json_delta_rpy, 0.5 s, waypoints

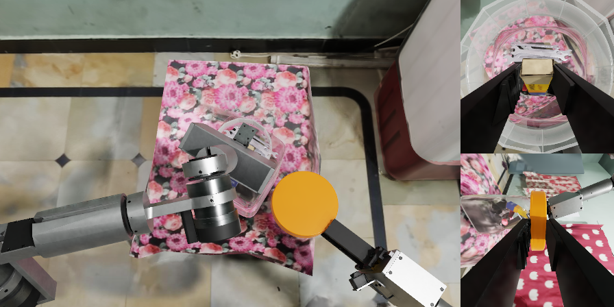R 325 -244 237, 63 78 0, 0 1 100, 19. L 474 -89 210, 36 -14 -92, -50 -86 -6, 37. Camera 240 -89 917, 31 3 -95, 1 -100 -3

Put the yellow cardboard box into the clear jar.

{"right": {"position": {"x": 0.0, "y": 0.7, "z": 0.9}, "rotation": {"roll": 0.2, "pitch": -0.1, "yaw": 0.1}, "grip": 0.00}, "left": {"position": {"x": 2.0, "y": 1.9, "z": -5.3}, "rotation": {"roll": 0.1, "pitch": 0.0, "yaw": 0.2}, "grip": 0.46}}
